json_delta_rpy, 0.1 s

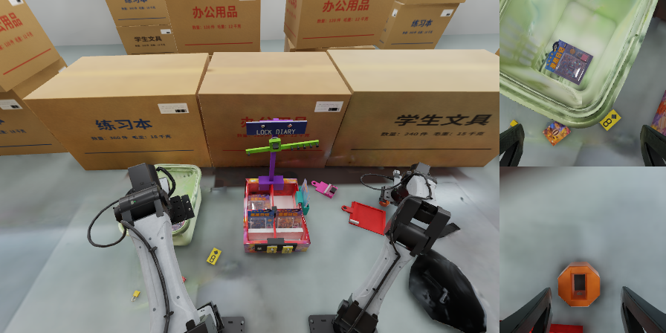R 436 -528 33, 32 -11 -94, -36 -93 -1, 59. L 247 313 273, 42 17 -89, 38 -92 0, 95. Camera -71 69 822, 68 1 -73, -1 -100 -2

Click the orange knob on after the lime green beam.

{"right": {"position": {"x": 0.5, "y": -0.3, "z": -2.7}}, "left": {"grip": 0.98}}
